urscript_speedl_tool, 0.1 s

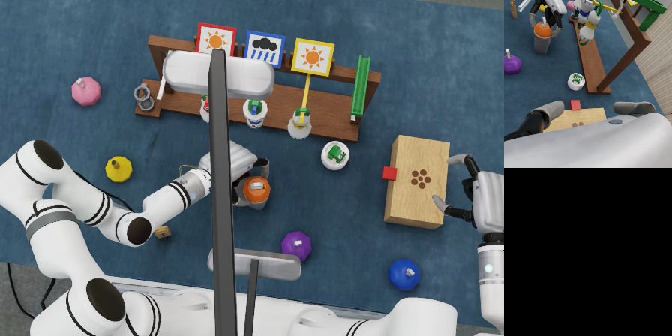R 355 1116 276, -65 57 51, 34 -38 86, 61, tips -4 83 137, -14 135 153, -14 79 81, -30 80 71, -46 83 61. L 4 1267 297, 58 71 -39, 55 2 84, 53, tips 2 83 132, 19 132 150, 18 80 81, 34 81 71, 54 79 71. Camera 1354, 0 97 26, 100 0 0

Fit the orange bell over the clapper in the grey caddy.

speedl(in_tool([0.000, 0.000, 0.000, 0.00, 0.00, 0.00]), a=5) # right
rq_move(104) # right
set_thumb([0.000, 0.000, 0.000]) # right
set_index([0.000, 0.000, 0.000]) # right
set_middle([0.000, 0.000, 0.000]) # right
set_ring([0.000, 0.000, 0.000]) # right
set_little([0.000, 0.000, 0.000]) # right
speedl(in_tool([0.000, 0.000, 0.000, 0.00, 0.00, 0.00]), a=5) # left
rq_move(220) # left
set_thumb([0.000, 0.000, 0.000]) # left
set_index([0.000, 0.000, 0.000]) # left
set_middle([0.000, 0.000, 0.000]) # left
set_ring([0.000, 0.000, 0.000]) # left
set_little([0.000, 0.000, 0.000]) # left
